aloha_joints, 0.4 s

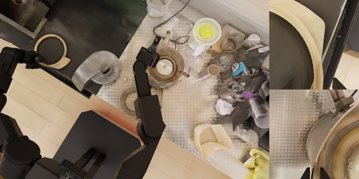R joints -77 -5 84 -36 -79 -39 63, 662 -2 219, 35 -3 -94, 3 -100 5, 10. L joints 28 -59 -37 46 -23 -68 41, 341 521 42, 21 -54 -81, -93 -36 0, 40. Camera 386 -72 1392, 7 4 -100, 52 -86 0
[0.482, -1.034, -0.648, 0.806, -0.394, -1.181, 0.717, 0.40, -1.337, -0.090, 1.470, -0.624, -1.374, -0.688, 1.104, 0.10]

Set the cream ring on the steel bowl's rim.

[0.468, -0.995, -0.639, 0.779, -0.386, -1.163, 0.699, 0.40, -1.371, -0.052, 1.472, -0.743, -1.373, -0.762, 1.160, 0.30]
